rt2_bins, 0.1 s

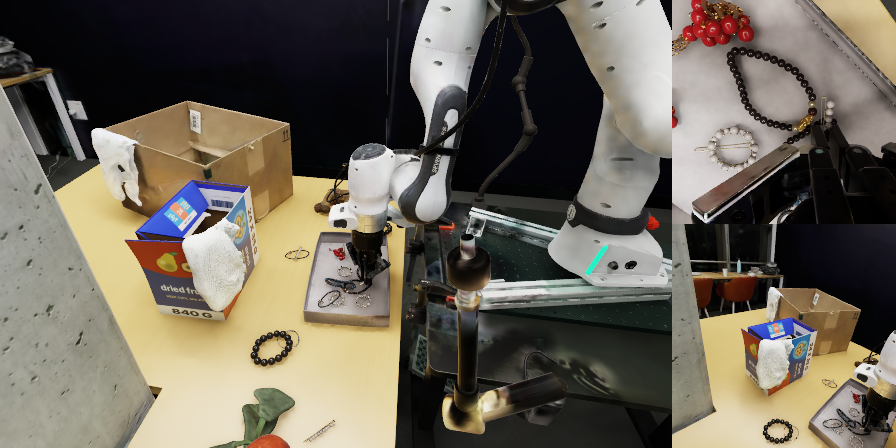R 475 47 29, -3 -1 -100, -77 64 2, 8. Camera 404 752 683, 17 -80 -57, -98 -21 0

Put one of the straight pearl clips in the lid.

0 128 128 128 128 128 128 180
